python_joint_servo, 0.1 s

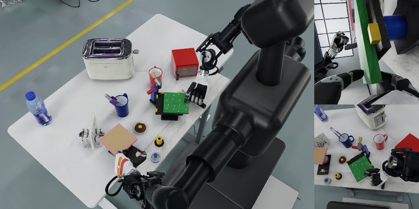R joints 82 -25 -34 85 63 -3 -31, 295 -41 94, 6 98 -18, -8 -18 -98, 10, tips -16 117 201, -18 150 206, -23 117 143, -43 121 142, -62 127 142. L joints -21 87 -9 -108 32 15 -22, 285 331 160, 12 -87 -49, 93 27 -25, 64, tips 0 104 184, 6 193 188, 14 135 130, 34 139 128, 53 146 128. Camera -84 644 1135, 37 -46 -81, -78 -63 0
right.servo_j([1.425, -0.436, -0.602, 1.491, 1.104, -0.051, -0.535])
right.gripper.move(0.010)
right.move_thumb(-0.016, 0.117, 0.201)
right.move_index(-0.018, 0.150, 0.206)
right.move_middle(-0.023, 0.117, 0.143)
right.move_ring(-0.043, 0.121, 0.142)
right.move_little(-0.062, 0.127, 0.142)
left.servo_j([-0.370, 1.517, -0.162, -1.891, 0.561, 0.266, -0.389])
left.gripper.move(0.064)
left.move_thumb(0.000, 0.104, 0.184)
left.move_index(0.006, 0.193, 0.188)
left.move_middle(0.014, 0.135, 0.130)
left.move_ring(0.034, 0.139, 0.128)
left.move_little(0.053, 0.146, 0.128)

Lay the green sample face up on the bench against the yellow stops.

right.servo_j([1.414, -0.421, -0.608, 1.478, 1.100, -0.052, -0.529])
right.gripper.move(0.000)
right.move_thumb(-0.016, 0.118, 0.201)
left.gripper.move(0.070)
left.move_thumb(0.000, 0.105, 0.184)
left.move_index(0.006, 0.192, 0.188)
left.move_little(0.053, 0.146, 0.127)
